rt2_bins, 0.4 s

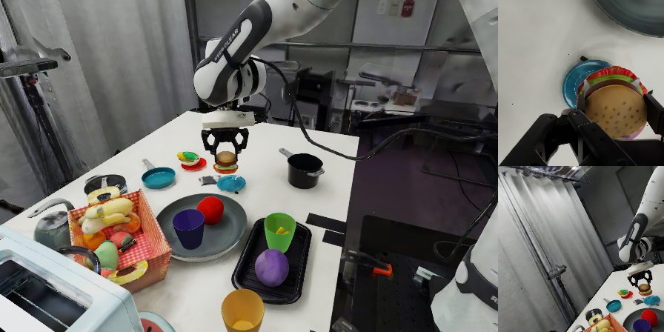R 613 -274 121, 1 0 -100, 87 49 1, 60. Camera 250 404 563, 33 -79 -52, -92 -39 0

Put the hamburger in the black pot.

0 128 128 129 128 128 128 197
